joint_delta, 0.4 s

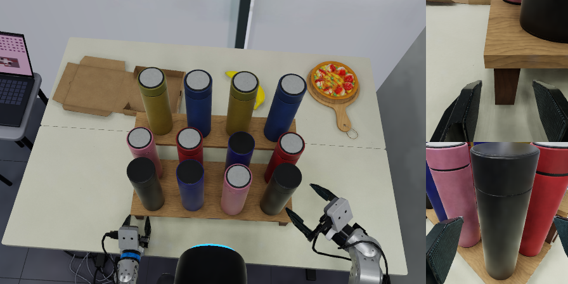R joints 2 -54 -49 -29 60 49 50, 248 -202 248, 71 68 -17, 69 -72 0, 82. L joints 25 7 13 -28 -9 11 -14, 240 211 34, 97 -1 -26, -1 -100 0, 46. Camera -10 11 1029, 45 0 -89, 4 -100 2

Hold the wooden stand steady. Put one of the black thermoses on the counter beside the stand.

R413506623486503508395500 L444508498534506529514456
